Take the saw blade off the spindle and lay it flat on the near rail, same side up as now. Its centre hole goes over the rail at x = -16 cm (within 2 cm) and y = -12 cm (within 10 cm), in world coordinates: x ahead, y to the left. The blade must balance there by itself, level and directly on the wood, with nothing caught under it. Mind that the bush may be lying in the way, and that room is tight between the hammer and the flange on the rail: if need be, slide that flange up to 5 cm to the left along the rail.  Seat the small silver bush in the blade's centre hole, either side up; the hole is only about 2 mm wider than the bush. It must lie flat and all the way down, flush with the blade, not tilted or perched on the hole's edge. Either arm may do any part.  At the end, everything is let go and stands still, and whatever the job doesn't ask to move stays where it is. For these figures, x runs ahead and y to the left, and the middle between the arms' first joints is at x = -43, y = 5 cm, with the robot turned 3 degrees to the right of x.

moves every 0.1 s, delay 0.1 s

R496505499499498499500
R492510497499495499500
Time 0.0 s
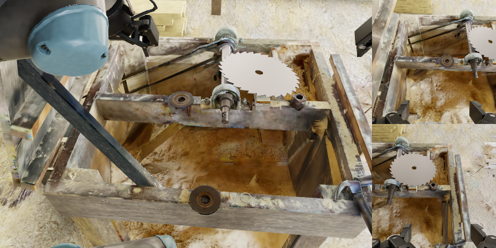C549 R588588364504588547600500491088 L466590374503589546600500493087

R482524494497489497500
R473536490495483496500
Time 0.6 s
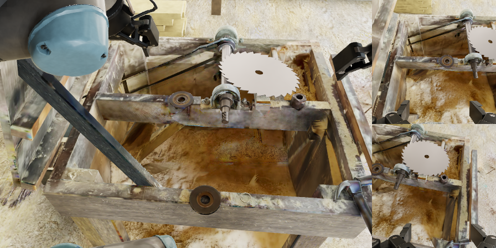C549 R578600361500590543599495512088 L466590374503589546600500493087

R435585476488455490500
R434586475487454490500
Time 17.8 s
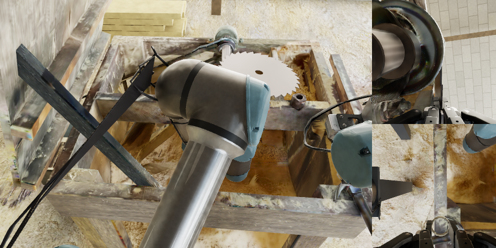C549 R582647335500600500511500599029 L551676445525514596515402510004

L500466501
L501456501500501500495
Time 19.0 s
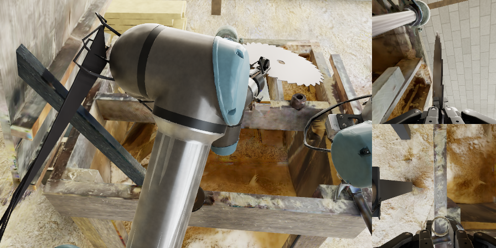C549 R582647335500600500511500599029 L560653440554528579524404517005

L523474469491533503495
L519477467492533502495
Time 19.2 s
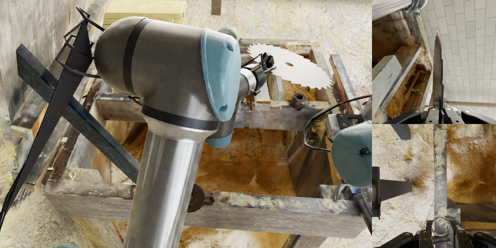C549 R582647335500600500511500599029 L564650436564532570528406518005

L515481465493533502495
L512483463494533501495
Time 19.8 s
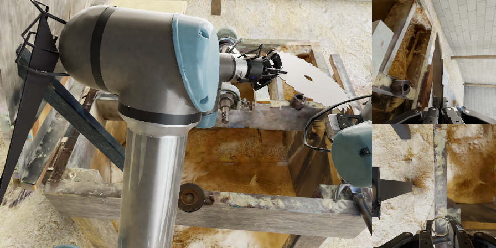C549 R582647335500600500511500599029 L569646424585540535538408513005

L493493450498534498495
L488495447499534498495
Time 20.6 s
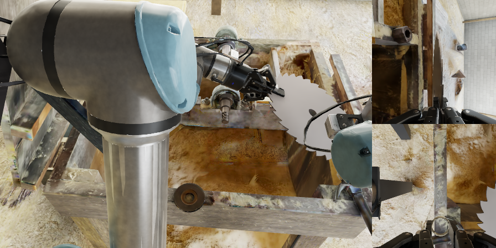C549 R582647335500600500511500599029 L562648400591539484539408495005

L462515441496527487495
L459518440495527486495
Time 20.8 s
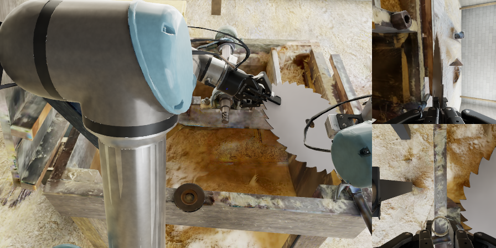C549 R582647335500600500511500599029 L559650394590536474535407492005

L457522440494526484495
L455527441493525484495
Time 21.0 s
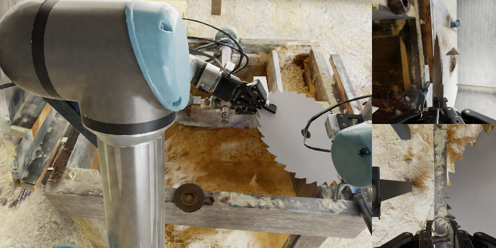C549 R582647335500600500511500599029 L554652388588532465530405490005

L456533444492523483495
L458537448491521483495
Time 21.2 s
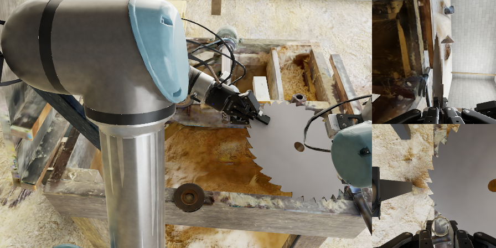C549 R582647335500600500511500599029 L549656381585526454523403489005

L461544454491518484495
L463549459490516485495
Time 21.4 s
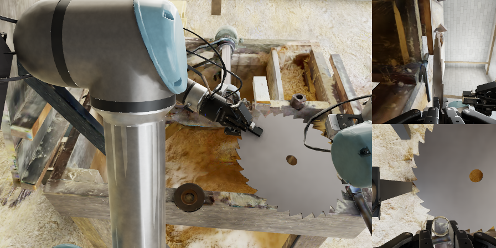C549 R582647335500600500511500599029 L544661374582518446516402491005

L468548465491513486495
L472546470491511488495
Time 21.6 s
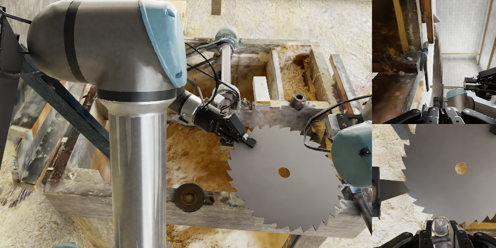C549 R582647335500600500511500599029 L539667369579511440509401494005

L478536477493508491494
L483528483494506493494
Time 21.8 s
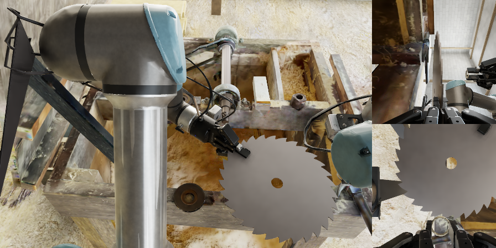C549 R582647335500600500511500599029 L537671366577506436505400496005

L489518489496504496494
L494510493497502497494
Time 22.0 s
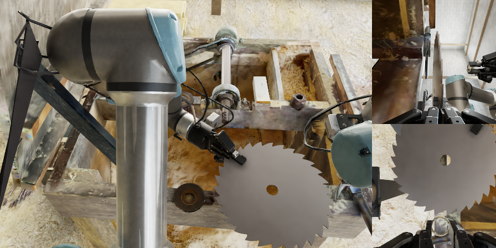C549 R582647335500600500511500599029 L534676363575501433501400500005

L497505496
L499502498
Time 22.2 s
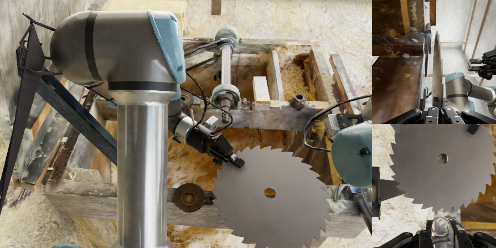C549 R582647335500600500511500599029 L533678362574499433499400501005

hold
hold
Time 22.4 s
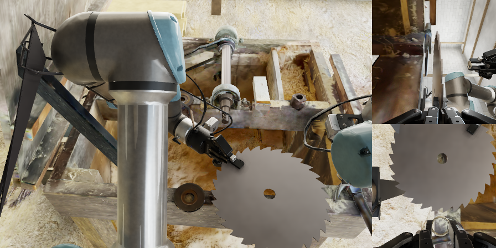C549 R582647335500600500511500599029 L533678362574498433499400501005

hold
hold
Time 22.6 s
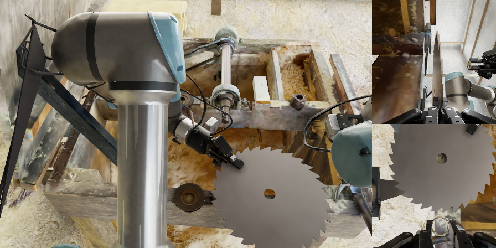C549 R582647335500600500511500599029 L532678362574498433499400501005

hold
hold
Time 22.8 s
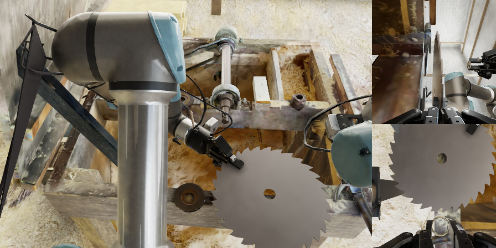C549 R582647335500600500511500599029 L532678362574498432498400502005

hold
L499502500
L499505500
L499513500501500501494
L498520500
L498524500
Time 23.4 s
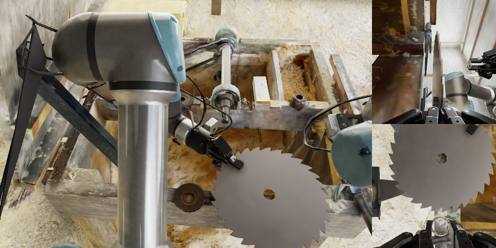C549 R582647335500600500511500599029 L532679362574498432499400502005

L498525499501500501494
L498522499
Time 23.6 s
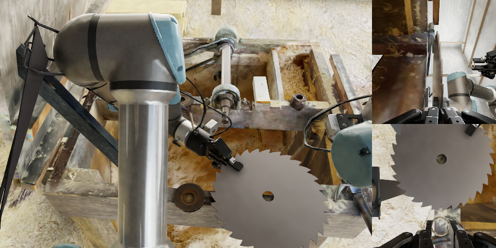C549 R582647335500600500511500599029 L532682362574499432499400501005

L499519499
L499514499
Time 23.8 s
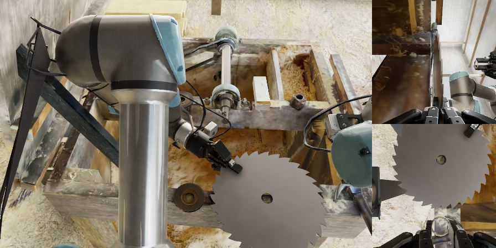C549 R582647335500600500511500599029 L532685362574499432499400501005

L499509499
L499506500500500501540
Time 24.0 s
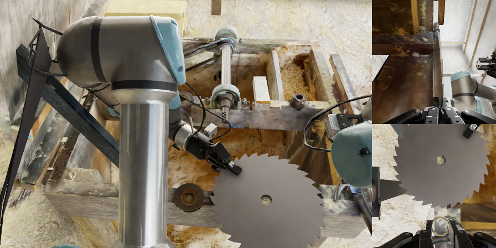C549 R582647335500600500511500599029 L532686362574499432499400500005

L500503500500500501540
L500502500500500501540
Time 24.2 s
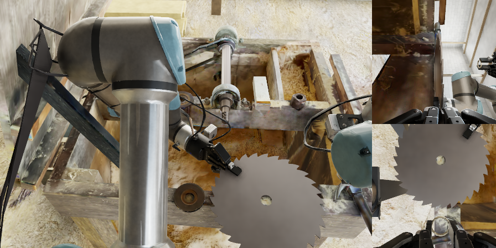C549 R582647335500600500511500599029 L532687362574499432500400501005

L500501500500500500540
L500501500501500500540
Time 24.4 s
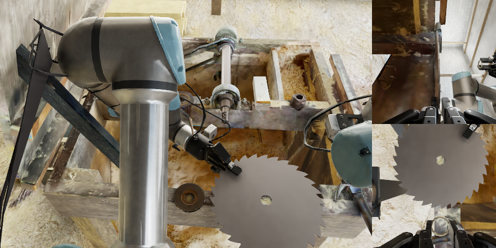C549 R582647335500600500511500599029 L532687362574500432500400501019

L500500500501500500538
L500500500501500500522
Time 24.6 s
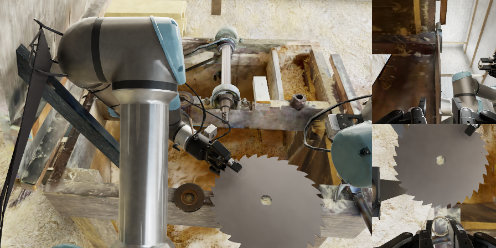C549 R582647335500600500511500599029 L532688362574500432500400500043

L500500500500500500519
L500499500500500500517
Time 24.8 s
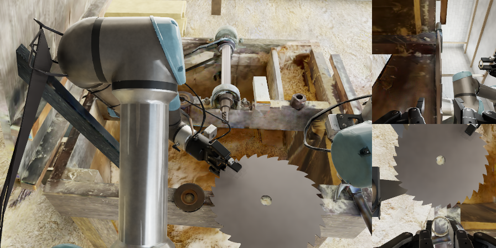C549 R582647335500600500511500599029 L532688362574500432500400500052

L500499500500500500507
hold
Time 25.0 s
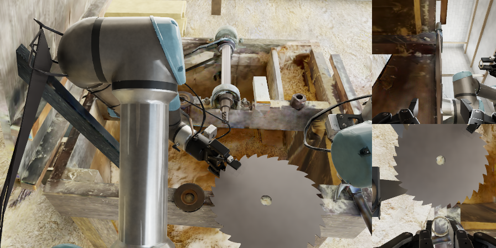C549 R582647335500600500511500599029 L532688362574500432500400500065

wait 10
R497504501 L500500500503500501500
R494508501 L500501501505500502500
R486519503 L499501501513501504500
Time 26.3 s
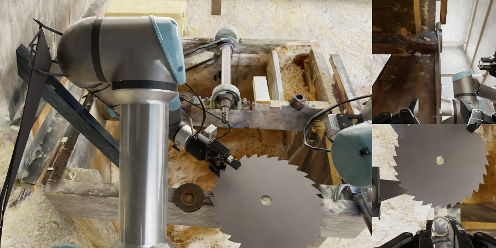C549 R582647335500600500511500599029 L532688362574501432500400500064

R479529505 L499501502519502507500
R471542507 L498501506524502509500
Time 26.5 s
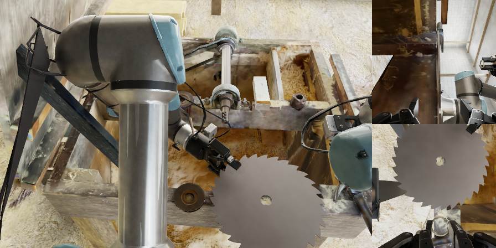C549 R581649335500600500511500599029 L532688362574504432502400496064

R465551509 L496501509528502510500
R460558509 L492498519526503510500
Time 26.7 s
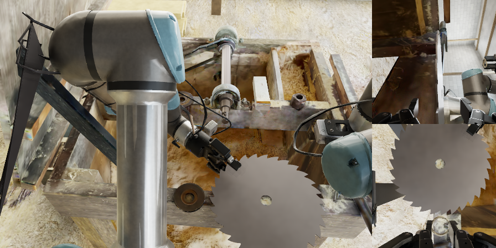C549 R578653336500600500511500599029 L531688362573513433505401486064

R458561510 L488496528524503509500
R457562509 L485492537521503508500
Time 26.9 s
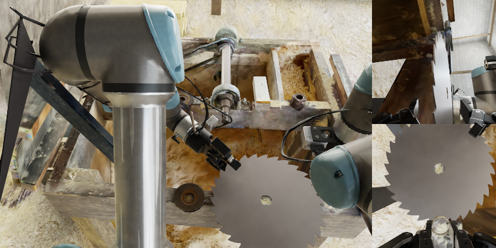C549 R573660338500600500511500599029 L531688364571524434509404475064

R457563509 L482489542518502507500
R461558508 L483481541514502505500
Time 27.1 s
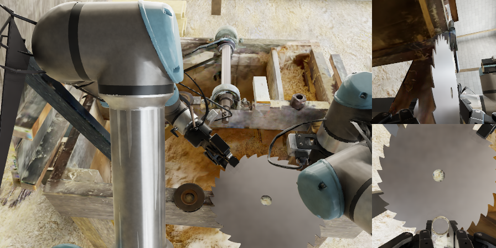C549 R568667339500600500511500599029 L529687368569532435512407466064

R464554507 L485475538511501504500
R472544504 L489468530507501503500
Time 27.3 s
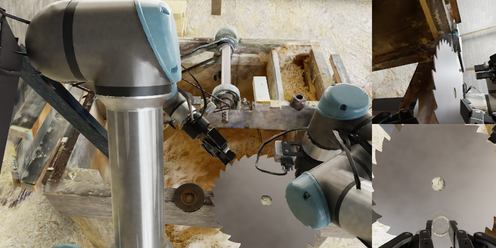C549 R563674340500600500511500599029 L527686373568538437514409460064

R478536503 L492462523504501502500
R485526501 L495466516
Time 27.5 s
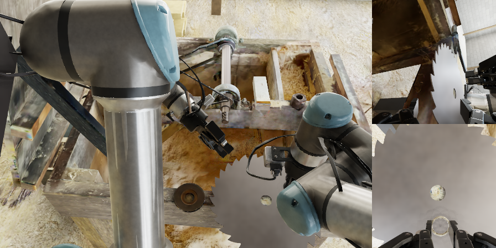C549 R559680341500600500511500599029 L525682377567541438515411457064

R490518500 L497470511
R494511500 L498480507
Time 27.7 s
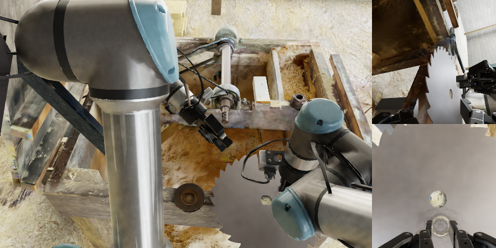C549 R557683341500600500511500599029 L525678379567542438515411456064

R497506500 L499487505
R498503500 L499493503
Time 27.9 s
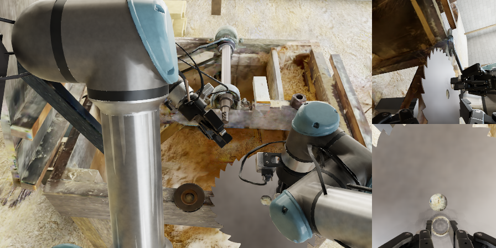C549 R556685341500600500511500599029 L524675380566542438515411456064

R499502499 L500496502
L500498501
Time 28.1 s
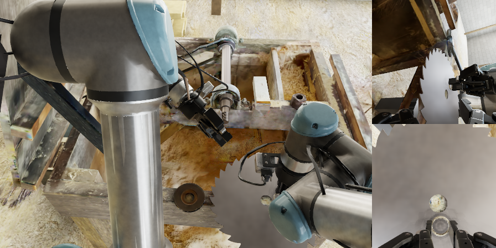C549 R556685341500600500511500599029 L524674380566542438515411456064

L500498501
hold
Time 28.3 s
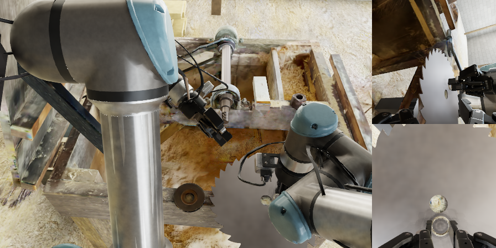C549 R556686341500600500511500599029 L524674380566542438515412456064

hold
hold
hold
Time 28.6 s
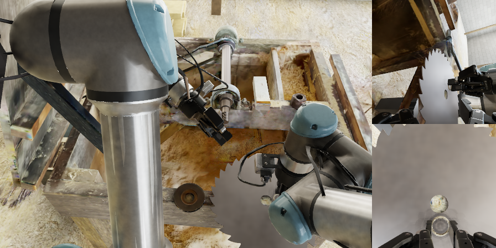C549 R556686341500600500511500599029 L524673380566542438515412456064

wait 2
R496500501
R493500501
R484501501
R476501502
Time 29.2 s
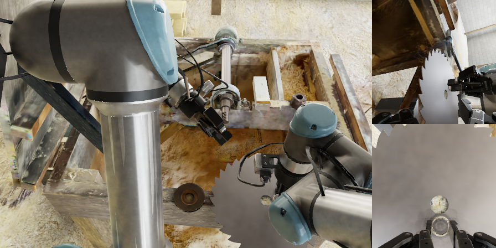C549 R555686341500600500511500599029 L524673380566542438515412456064

R475501502
R476502502
